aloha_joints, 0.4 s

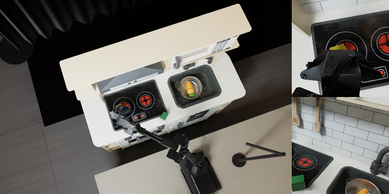R joints 40 24 -21 -26 70 60, 381 231 125, 49 -13 -86, -26 -96 -1, 38. Camera 65 238 1425, 24 -10 -97, -41 -91 0
[0.691, 0.413, -0.363, -0.453, 1.225, 1.052, 0.73]

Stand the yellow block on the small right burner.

[0.575, 0.295, -0.191, -0.459, 1.166, 1.054, 0.00]
